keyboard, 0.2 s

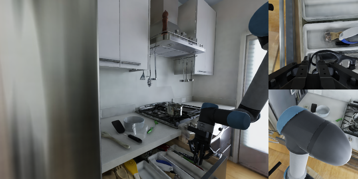R 327 404 527, -31 93 -19, -52 1 86, 12. Camera 379, 0 7 100, 100 0 0

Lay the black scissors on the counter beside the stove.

> r12 x12
